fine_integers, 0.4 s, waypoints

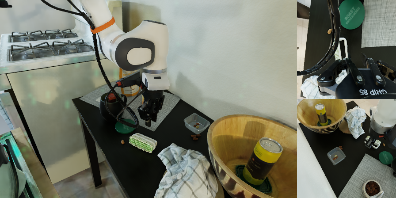R 473 -94 80, -3 -4 -100, 98 17 -4, 37. Camera 95 -437 502, 61 58 -54, 71 -70 5
47324,-9425,7977,20178,24010,-840,3734

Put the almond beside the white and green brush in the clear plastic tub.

37309,-4768,6376,18792,24418,-670,3710
